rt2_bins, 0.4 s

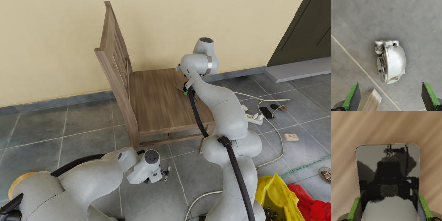R 679 -176 459, 8 12 -99, 78 -63 -1, 78. L 292 77 110, 17 8 -98, -94 32 -14, 88. Camera -103 10 1146, 66 -4 -75, -3 -100 2

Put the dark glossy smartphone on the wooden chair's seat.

0 128 128 115 128 128 128 146 133 132 108 128 128 128 0
